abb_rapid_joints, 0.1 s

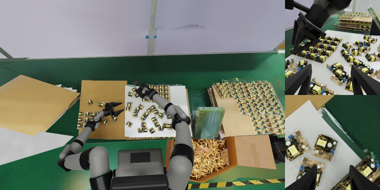R joints -52 13 -65 -57 48 27 -5, 599 -12 64, 51 37 -78, 70 -71 13, 40. L joints -9 53 -36 -90 46 -33 -54, 438 118 115, 31 -95 1, -95 -31 0, 51. Camera 63 -5 1163, 40 -3 -91, -4 -100 1
T_ROB_R: MoveAbsJ [-52.0,12.5,-65.3,-56.8,48.1,27.4,-5.0], vmax, fine, tool0;
T_ROB_R: g_MoveTo 40.4;
T_ROB_L: MoveAbsJ [-8.9,53.3,-35.8,-89.9,45.6,-33.1,-53.8], vmax, fine, tool0;
T_ROB_L: g_MoveTo 50.8;

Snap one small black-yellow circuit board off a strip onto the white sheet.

T_ROB_R: MoveAbsJ [-55.8,16.8,-70.1,-60.1,43.7,25.8,-10.5], vmax, fine, tool0;
T_ROB_R: g_MoveTo 42.1;
T_ROB_L: g_MoveTo 52.4;
